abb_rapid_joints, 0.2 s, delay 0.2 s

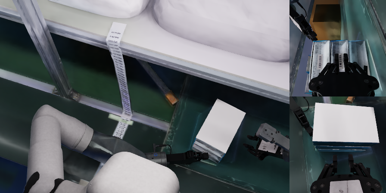R joints 85 79 -97 -96 46 1 58, 411 -241 153, 19 71 -67, 98 -12 15, 23. L joints -53 30 115 -97 30 20 35, 339 -123 63, 46 -89 0, 0 0 -100, 10. Camera -62 -63 1279, 40 16 -90, 38 -93 0
T_ROB_R: MoveAbsJ [84.6,79.1,-97.0,-95.9,45.7,0.9,57.9], vmax, fine, tool0;
T_ROB_R: g_MoveTo 23.4;
T_ROB_L: MoveAbsJ [-53.2,30.1,115.3,-96.8,30.4,20.3,35.0], vmax, fine, tool0;
T_ROB_L: g_MoveTo 9.8;

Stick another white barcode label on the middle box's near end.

T_ROB_R: g_MoveTo 24.0;
T_ROB_L: MoveAbsJ [-53.5,29.8,115.0,-96.0,30.0,19.5,34.9], vmax, fine, tool0;
T_ROB_L: g_MoveTo 0.0;
